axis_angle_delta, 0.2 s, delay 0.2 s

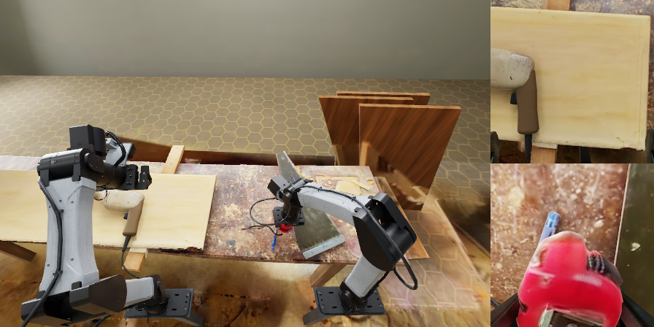R 246 -131 62, 4 3 -100, 9 -100 -2, 58. L 270 360 329, 50 3 -87, 3 -100 -2, 98. Camera -113 11 838, 66 1 -75, -1 -100 -2

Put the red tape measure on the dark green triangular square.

right position: 0.3 -4.4 0.8; rotation: 0.12 -0.08 -0.99 22.2; gripper: 5.2
left position: 0.0 0.0 0.0
